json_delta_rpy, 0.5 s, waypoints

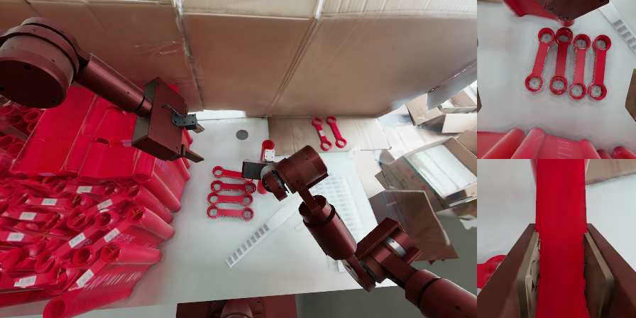R 473 -95 96, 56 -8 -83, -13 -99 1, 17. L 439 93 281, 3 -51 -86, -100 -7 1, 74. Base. Head 0 62. Camera 178 -1 688, 47 -1 -88, 0 -100 1

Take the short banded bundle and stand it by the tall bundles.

{"right": {"position": {"x": -10.5, "y": -18.2, "z": 25.4}, "rotation": {"roll": 0.3, "pitch": 0.1, "yaw": 22.8}, "grip": 0.00}, "left": {"position": {"x": 0.0, "y": 0.2, "z": 0.0}, "rotation": {"roll": 0.0, "pitch": -0.1, "yaw": 0.1}, "grip": 0.95}, "base": {"forward": 0.1, "left": 0.1, "turn_left": 0.0}}
